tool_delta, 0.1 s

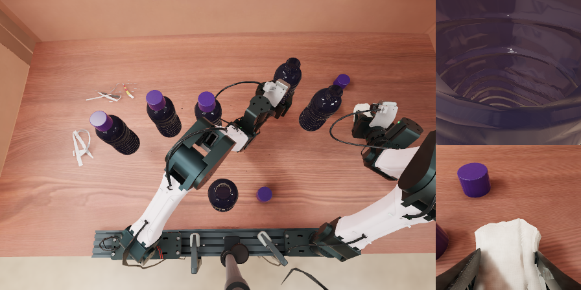R 475 743 345, 11 48 87, 99 0 -12, 44. L 202 713 429, 63 14 76, 77 0 -63, 75. Camera 787, -2 95 31, 100 2 0

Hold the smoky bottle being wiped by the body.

R485504503501499500495 L500500500500500500494
